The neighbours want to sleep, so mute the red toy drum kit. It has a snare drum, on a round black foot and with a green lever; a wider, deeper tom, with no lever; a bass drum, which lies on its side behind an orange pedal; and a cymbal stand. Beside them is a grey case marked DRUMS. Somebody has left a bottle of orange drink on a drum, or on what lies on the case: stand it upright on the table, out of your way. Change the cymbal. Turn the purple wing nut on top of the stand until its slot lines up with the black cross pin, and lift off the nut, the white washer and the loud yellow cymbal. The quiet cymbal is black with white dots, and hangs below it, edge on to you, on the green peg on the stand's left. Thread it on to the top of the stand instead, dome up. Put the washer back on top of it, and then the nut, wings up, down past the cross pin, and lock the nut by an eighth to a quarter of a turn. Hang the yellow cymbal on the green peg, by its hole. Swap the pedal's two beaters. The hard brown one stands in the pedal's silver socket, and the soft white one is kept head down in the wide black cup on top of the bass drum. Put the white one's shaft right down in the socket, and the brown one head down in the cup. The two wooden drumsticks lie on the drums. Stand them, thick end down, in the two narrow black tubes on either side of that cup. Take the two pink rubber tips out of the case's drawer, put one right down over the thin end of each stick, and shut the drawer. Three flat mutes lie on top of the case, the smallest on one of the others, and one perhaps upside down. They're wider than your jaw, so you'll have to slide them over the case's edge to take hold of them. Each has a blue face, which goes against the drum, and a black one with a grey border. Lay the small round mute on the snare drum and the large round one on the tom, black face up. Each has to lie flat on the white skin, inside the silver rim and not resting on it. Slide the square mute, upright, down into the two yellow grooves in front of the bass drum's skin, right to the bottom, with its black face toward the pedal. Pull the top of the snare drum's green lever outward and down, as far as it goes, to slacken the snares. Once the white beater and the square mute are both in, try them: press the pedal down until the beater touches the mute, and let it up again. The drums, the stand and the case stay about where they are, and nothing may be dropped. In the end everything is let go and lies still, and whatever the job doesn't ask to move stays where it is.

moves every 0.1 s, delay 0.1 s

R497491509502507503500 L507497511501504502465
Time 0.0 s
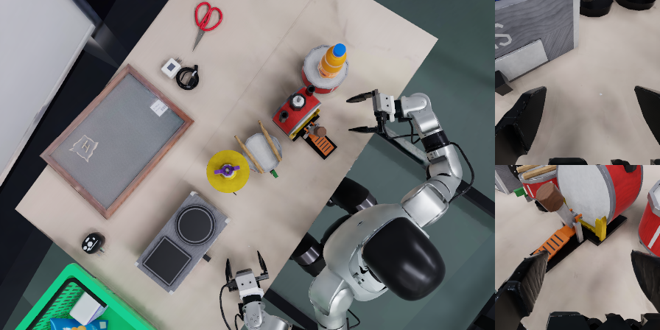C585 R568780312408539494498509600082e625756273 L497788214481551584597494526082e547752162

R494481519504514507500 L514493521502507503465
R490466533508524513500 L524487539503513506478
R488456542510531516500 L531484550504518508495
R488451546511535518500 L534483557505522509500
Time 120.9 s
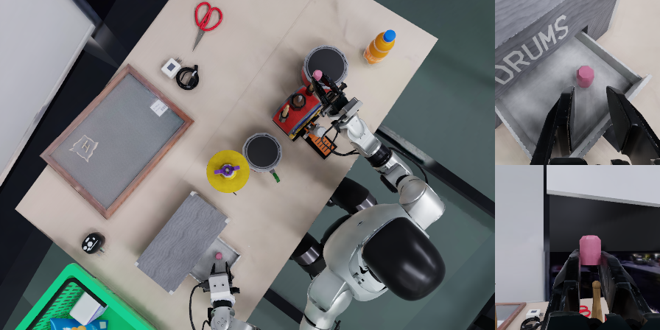C585 R537731326440449562572499569018e599769271 L481789208492564576599498513029e527745162

L498499499
hold
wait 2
R502504501502500499490 L499505507500501500500
R504508501 L497511515500503500500
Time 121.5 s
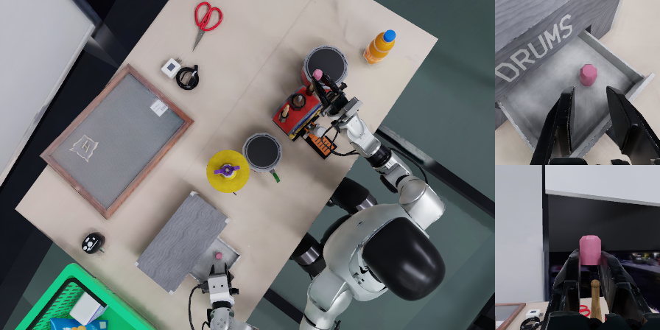C585 R537731327441449563573500569018e599769271 L480788208490564576599499514029e527745162

R504507501 L498517519
R502504500 L500520517
L502514510
L503508504
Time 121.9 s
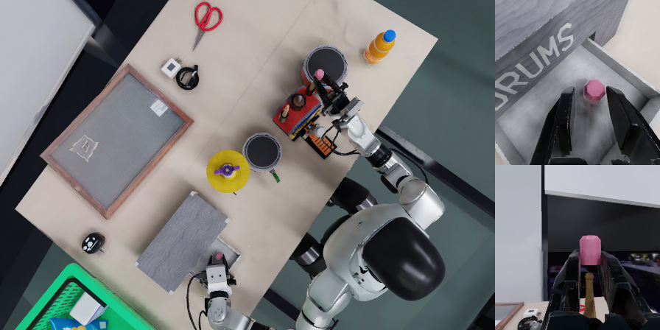C585 R538732327442448562573499568018e599769271 L478792214492564576599500511029e523748165

R500504499 L502504501
R500508500 L501503501
R500509500 L502502501501500499471
R499510499 L502502501501500500471
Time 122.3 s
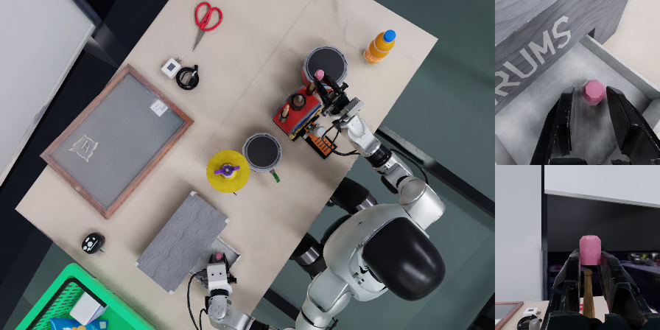C585 R538733328442448562573499568018e599769270 L479794214492565576599499511029e523748166

R499510499 L501501502501500500482
R499511499 L501501501500500500483
R498514499 L501490501500500500483
R498513499 L501480500
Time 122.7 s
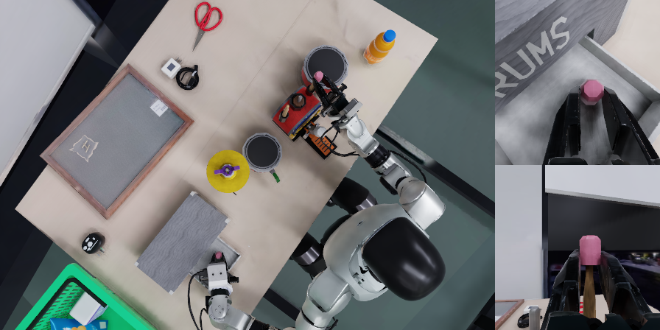C585 R538736328441448562573499568018e599769270 L479794215492564576599499511018e523749166

R498509499 L500470501
R498505499 L497465503
R498502498 L497475503
R498501498 L498486503
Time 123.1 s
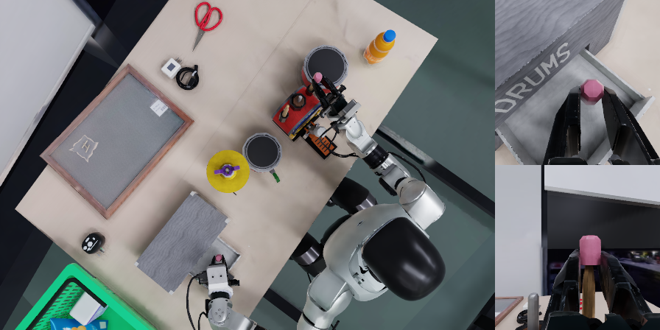C585 R538739328441448562573499568018e598770269 L479786214492565575599499511018e524744163

R498500498 L498494502
R499500498 L499496501
L499496501
L499496501
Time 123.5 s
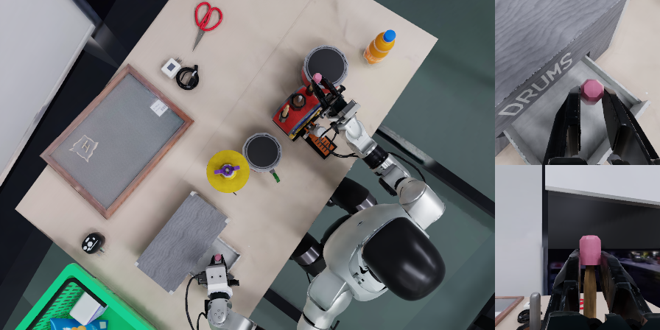C585 R538739327441448562573499568018e598770269 L479785214492565576599499511018e524743163

L499498501
hold
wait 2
R500500500500500500514 L508495511501508497490
R500500500500500500513 L517491522502515494490
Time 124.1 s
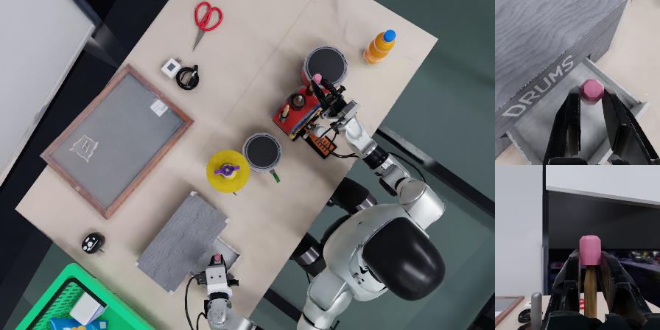C585 R538739327441448562573499569018e598770269 L479784214492564576599499512018e524743163

R500500500500500500510 L530484537503524491490
R500500500 L539481545504529489490
R504505496 L543476551504530490490
R509509491 L543475550503528491490
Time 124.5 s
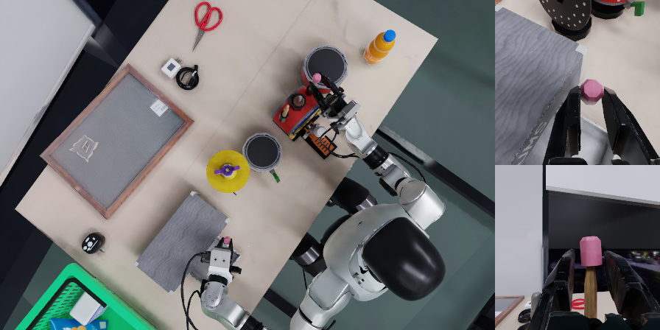C585 R538740327441448562573499568030e599770268 L488776229520560578598493481018e515741168

R512510487 L541474548502524494490
R513508485 L538474547501521495490
R508503490 L535477544500517497490
R503499495 L531479542498514498490
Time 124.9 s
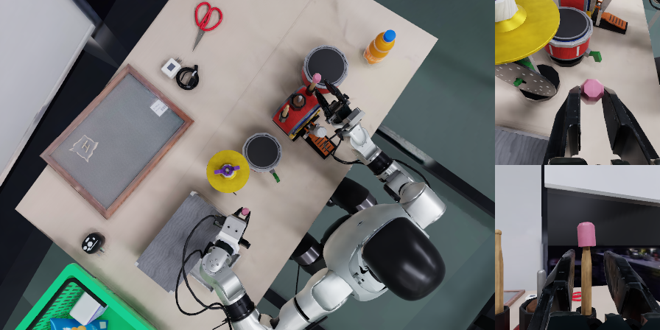C585 R542744324441449563574499568030e602771265 L499765246543554572588491454018e506739177

R500498498 L528481542497510499490
L526480544497508500490
L523479547496506502490
L520478550496504504490
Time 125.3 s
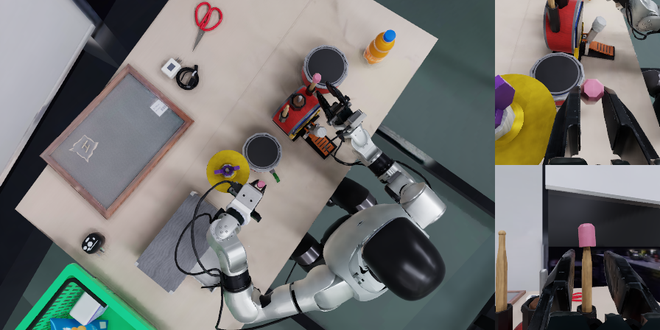C585 R543744323441448563573499568030e602771264 L510752265555553565579494439018e498737195

L515478555495501505490
L512478557495499506490
L509478560494496507490
L506478562494493508490
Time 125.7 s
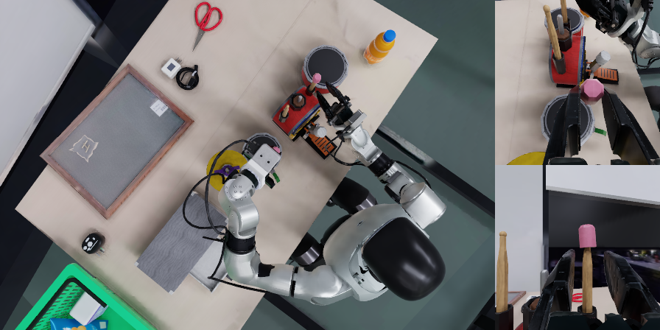C585 R543744323441448562573499568030e602771264 L518741285555556561576496435018e497730218

L502484552495493507490
L498488542496493506490
L495494523498495505490
L496497510499497504490
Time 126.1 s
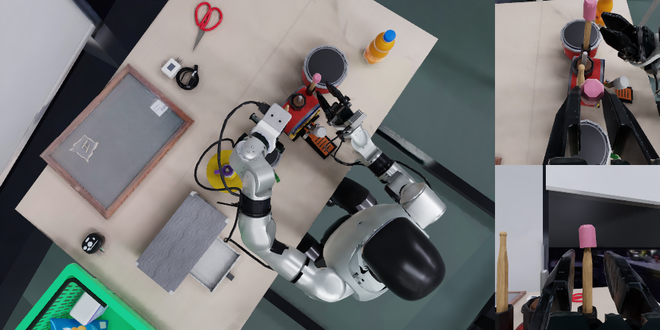C585 R543744323441448562573499568030e602771264 L520735302549562561580497440018e505720235

L497498502500499503490
L500497502500500503490
L500497502500500504490
L501497502500500504490
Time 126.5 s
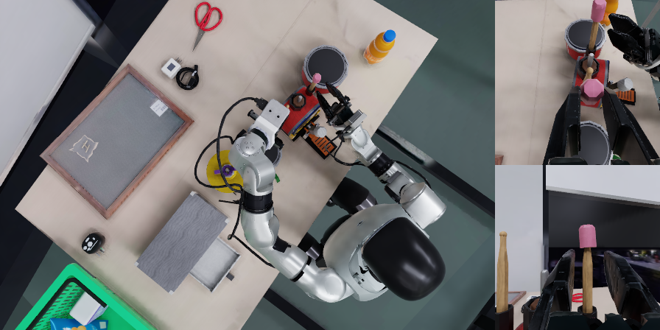C585 R543744323441448562573499568030e602771264 L519735303547563562581496441018e506719236

L502497502
L502498501
hold
hold
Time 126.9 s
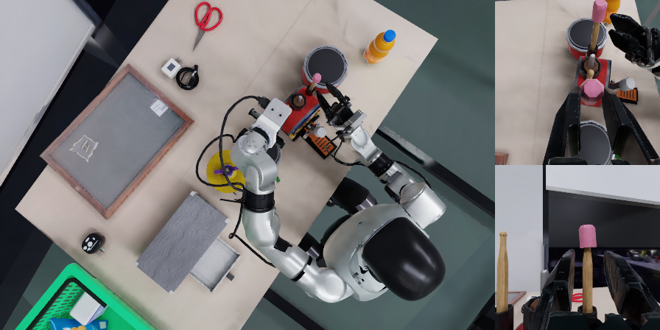C585 R543744323441448562573499568030e602771264 L519735304546564562581498441018e507718237

hold
L505499505
L509499510
L510499513500500501490
L507499514
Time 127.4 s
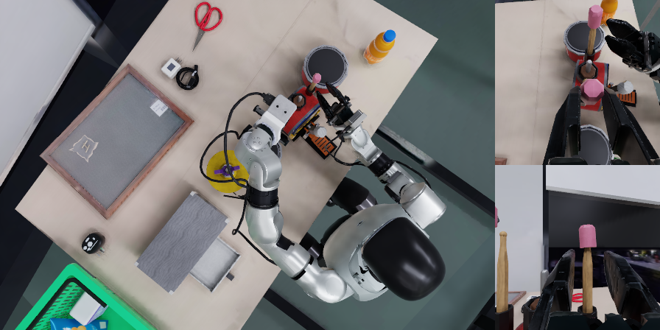C585 R543744323441448562573499568030e602771264 L522734306546564561580499440018e509717239

L503500509
L499501504
L497501500
L498500500
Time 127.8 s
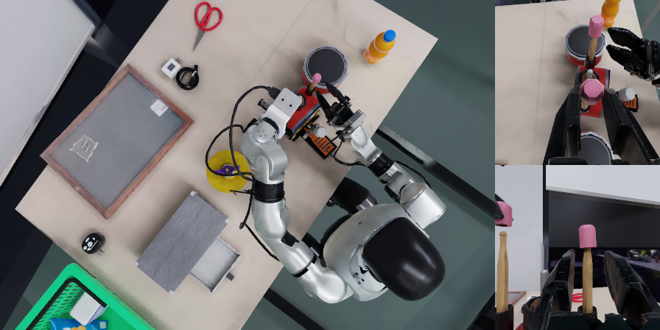C585 R543744323441448562573499568030e602771264 L524734309546565561580499440018e512716241

L498504500
L498508500
L499511500
L499512500
L499512500
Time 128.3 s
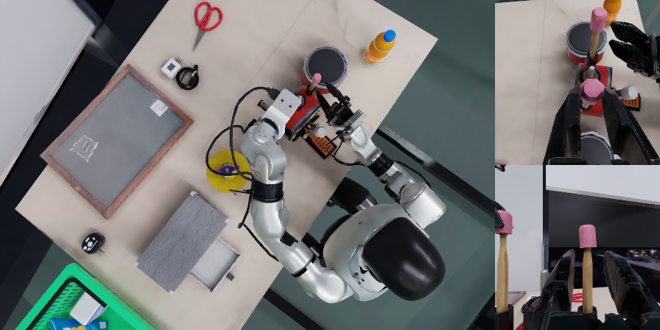C585 R543744323441448562573499568030e602771264 L524736309545565561580500441018e511717241

L500513500
L500508500
L500502500
hold
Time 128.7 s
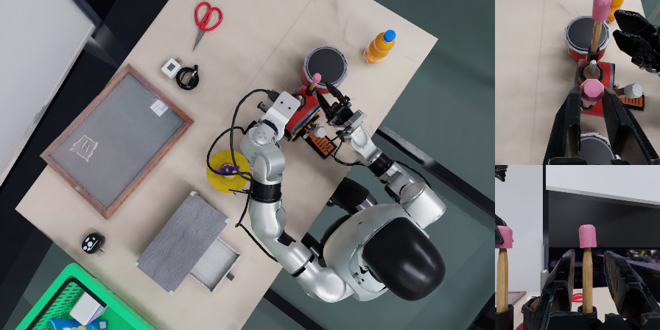C585 R543744323441448562573499568030e602771264 L524741309545566561581500441018e510721241

hold
L499500500500499500514
L499500500500499500513
L499500500500500500510
hold
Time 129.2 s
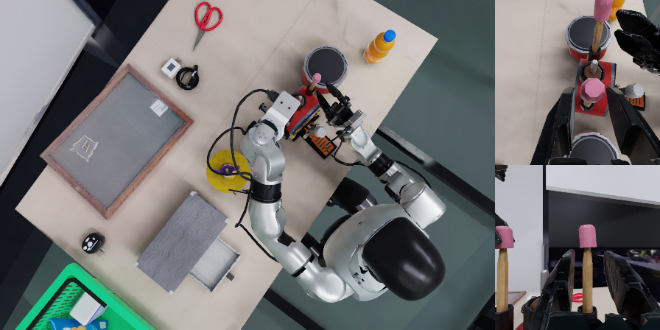C585 R543744323441448562573499568030e602771264 L523741309544566561581501441029e510721241

hold
hold
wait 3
L496494493
L491487486
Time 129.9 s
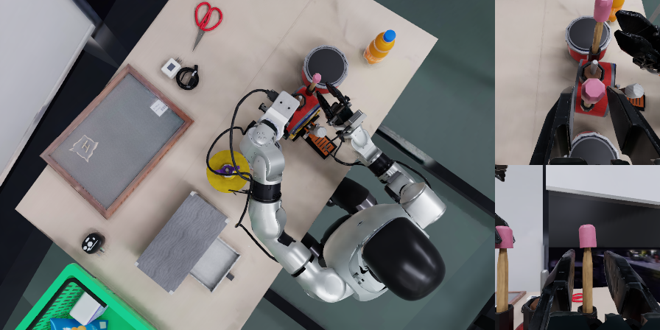C585 R543744323441448562573499568030e602771264 L523741309544565561581500441029e509721240

L487494468500498498470
L486504455500498496470
L489516444501496494484
L494521442501495494500
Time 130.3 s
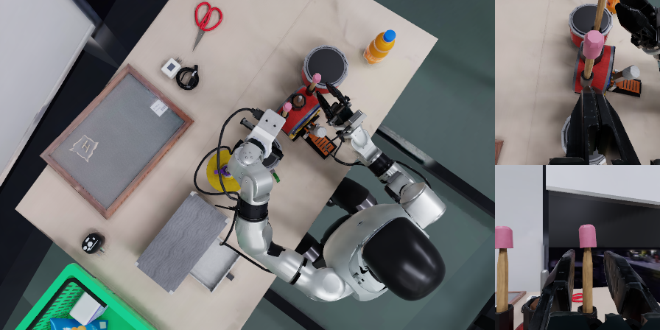C585 R543744323441448562573499568030e602771264 L516741299543565563584498445000e503723232

L495521440502492495500
L494517441503489496500
L493515443504486496500
L492514445504484497500
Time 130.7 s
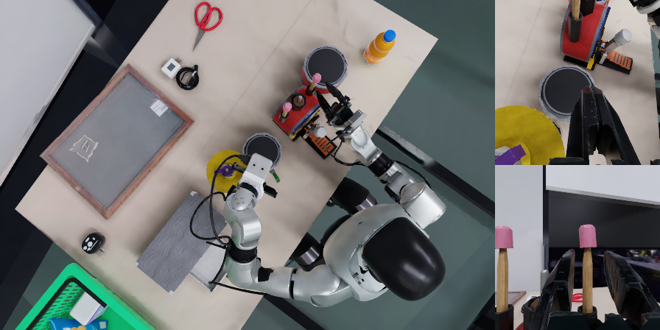C585 R543744323441448562573499568030e602771264 L511753274539563567590489458000e497739209

L490512447504482498500
L488512447503480499500e524515436
L487513447503478501500e533510433
L489512448503477501500
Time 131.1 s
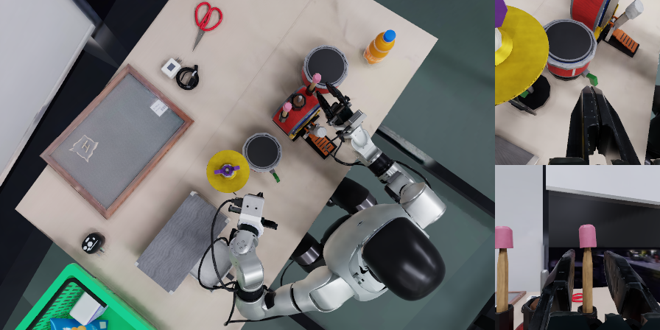C585 R543744323441448562573499568030e602771264 L508762254525562575597484481000e505749187

L488512450505475503500
L484515446503472504500
L480520441501468507500e582499455
L479522439500467509500e588492468
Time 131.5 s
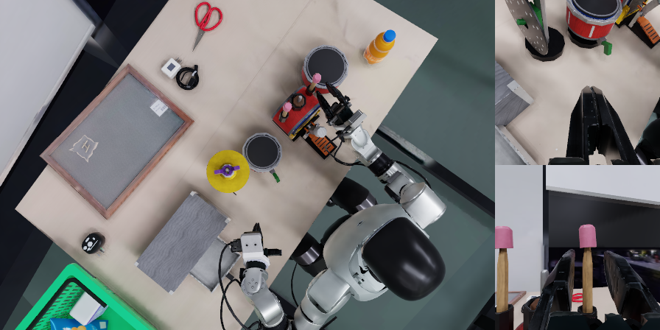C585 R543744323441448562573499568030e602771264 L506769235501560580597481513000e526753168

L480525438500467511500
L479527439499467512500
L481533438498468512500
L484537438497468512500
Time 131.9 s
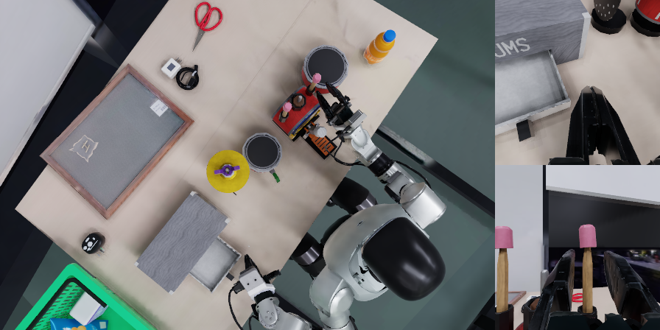C585 R543744323441448562573499568030e602771264 L498779213460555573584489554000e555753164

L489534448497474511500
L492529457496479509500
L497517475496489505500
L502509487497496501500
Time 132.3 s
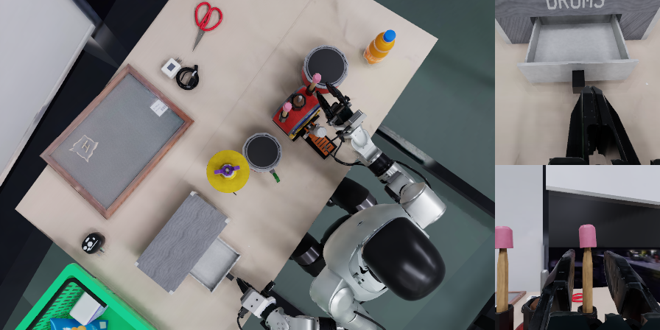C585 R543744323441448562573499568030e602771264 L492789198432548556563499578000e567757173

L504503494
L505502496
L504501496
L504501496
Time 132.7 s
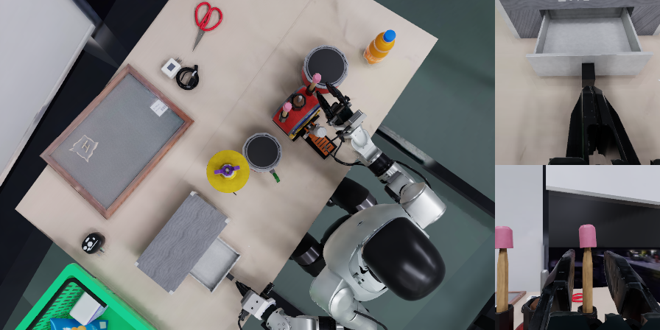C585 R543744323441448562573499568030e602771264 L492791196431548554561500579000e568757174

L504501498
L503500499
hold
hold
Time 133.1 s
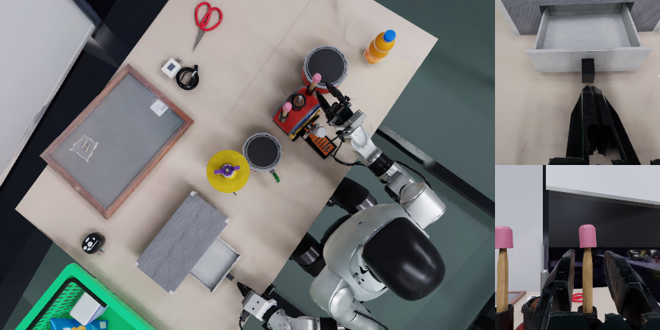C585 R543744323441448562573499568030e602771264 L493791195431549553561500579000e568757173

hold
hold
L496504502
L491508505501500500500
L488509507
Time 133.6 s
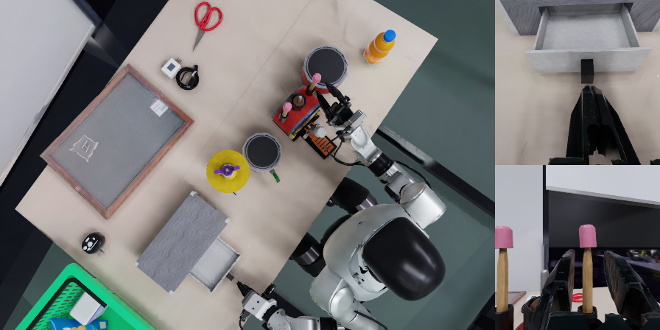C585 R543744323441448562573499568030e602771264 L492791196431549554562500579000e568757173

L488507507
L483505512
L477503517
L471502522
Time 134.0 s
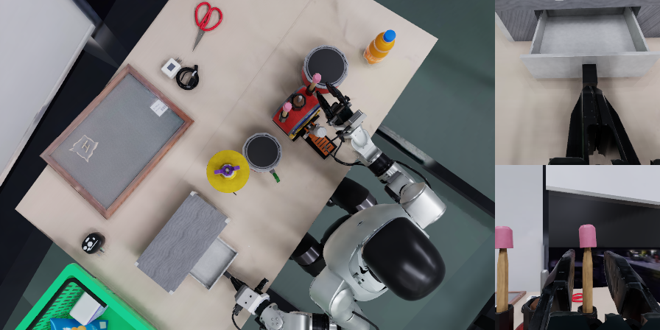C585 R543744323441448562573499568030e602771264 L488793199431549554562500579000e564760174

L469502525
L473502521
L480503516
L486503510
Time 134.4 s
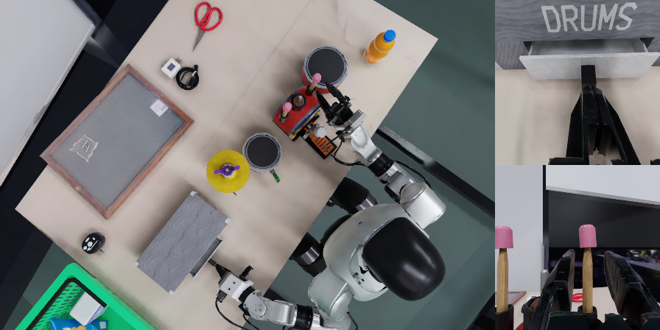C585 R543744323441448562573499568030e602771264 L477793208431548554562500578000e552765175

L488502509
L492501505
L496501503
L498500501
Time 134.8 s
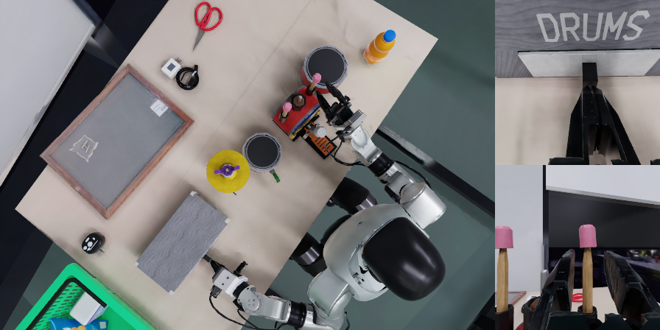C585 R543744323441448562573499568030e602771264 L474793210432550554562500579000e548767176

L498500501
L498500502
L498499502
L498499501
hold
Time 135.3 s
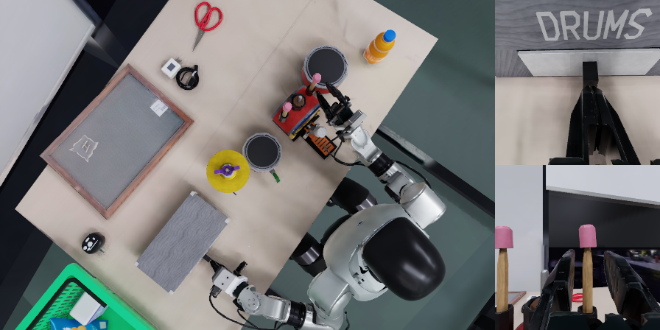C585 R543744323441448562573499568030e602771264 L473794210432550553562500579000e548767176

hold
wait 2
L507493496501500500500
L515487492
L520473512505502501540
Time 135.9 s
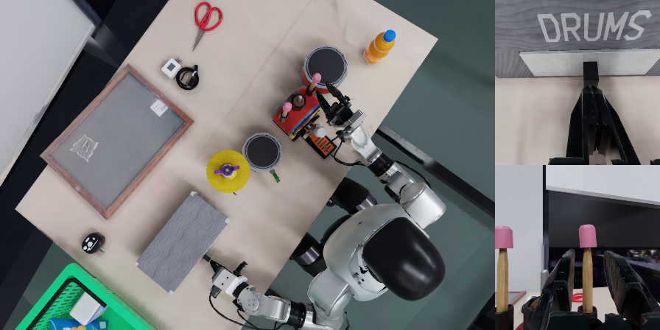C585 R543744323441448562573499568030e602771264 L474793209432550553562501579000e548767176

L521463536510504501540
L521456552512504504529
L522456556511504506509
L522461552509504508500
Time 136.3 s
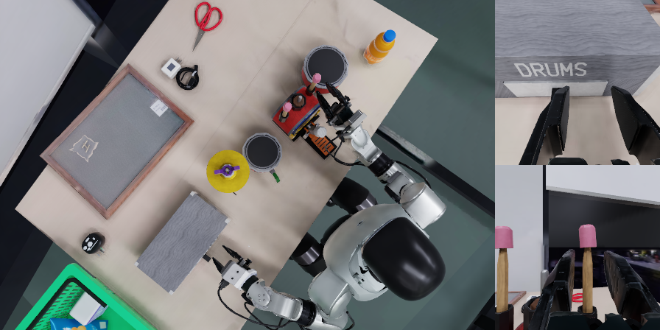C585 R543744323441448562573499568030e602771264 L480780220431541560564496577038e550767176

L520464548508504508500
L519468547507503509500
L522466553509505508500
L523468554511503506500
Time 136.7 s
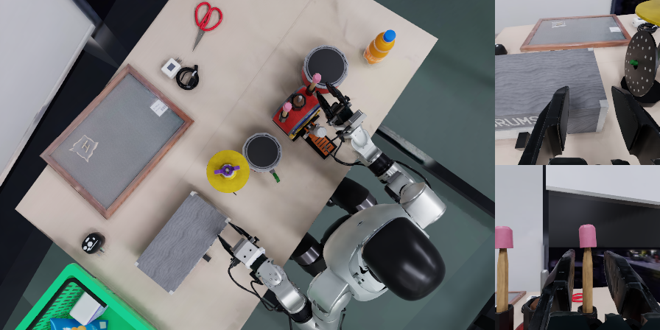C585 R543744323441448562573499568030e602771264 L484766237428527564567503574039e541765174

L523470552510502505500
L522476551508502504500
L520480550506502504500e472518562
L516489544502501502500
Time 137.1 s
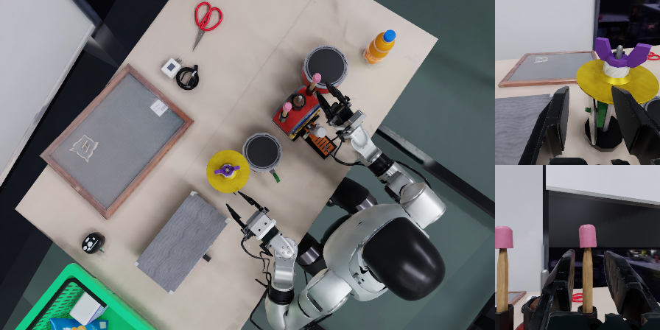C585 R543744323441448562573499568030e602771264 L491753257429509570570499571039e520763182

L511494537499500503500
L506500521
L502503509
L500502502
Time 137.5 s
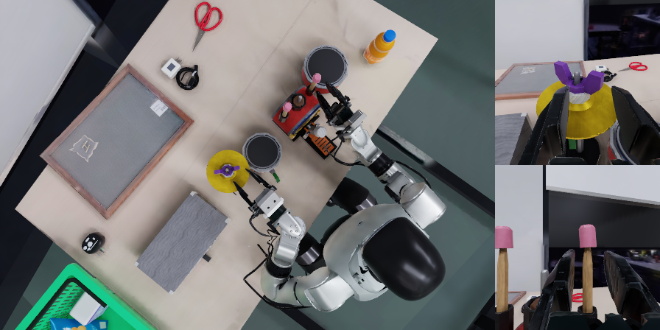C585 R543744323441448562573499568030e602771264 L494750269430506571571500570039e516767198

hold
hold
L501499501
hold
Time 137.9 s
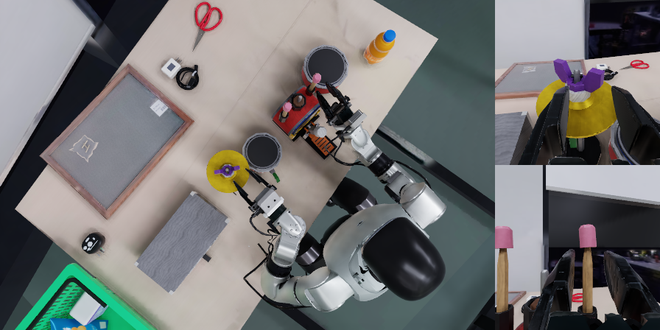C585 R543744323441448562573499568030e602771264 L494750269430507571571501571039e516767199

hold
hold
L494500507501500499500
L487501513
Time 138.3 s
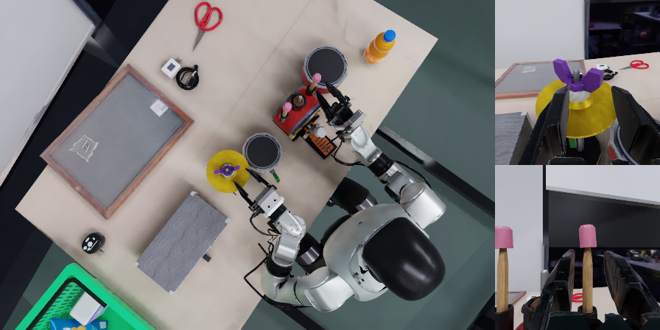C585 R543744323441448562573499568030e602771264 L494750269430507571571501571039e517767199

L484502511
L483502505
L488500492
L492498482
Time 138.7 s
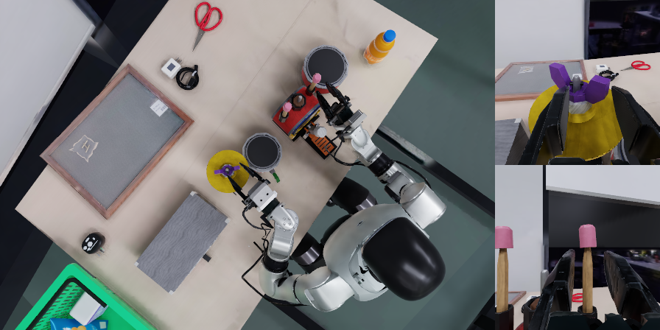C585 R543744323441448562573499568030e602771264 L490751272430508571571500570039e515766199

L493498482502504500500
L491496488503508500500
L493495495503509500500
L497495500502508500500
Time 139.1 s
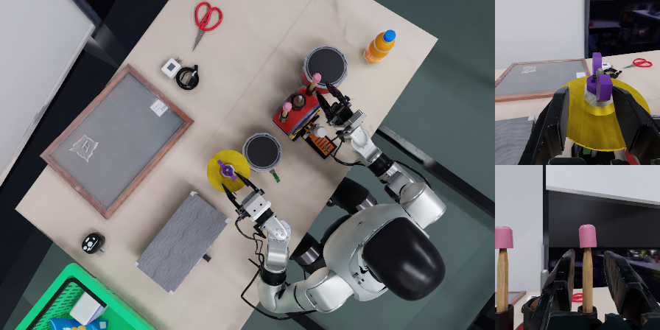C585 R543744323441448562573499568030e602771264 L487752267433507574574501567039e515764191

L499497501501505500500e494492493
Le495494495
hold
hold
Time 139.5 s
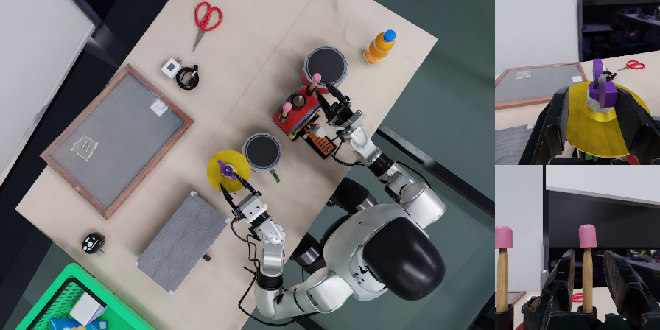C585 R543744323441448562573499568030e602771264 L486750267437506578578501563039e514762188

hold
hold
hold
hold
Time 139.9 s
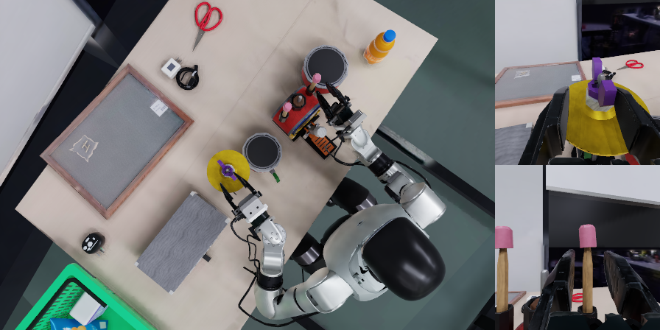C585 R543744323441448562573499568030e602771264 L486751267437506578578500563039e514762188

L504499504
L510499508
L509500508
L507501504
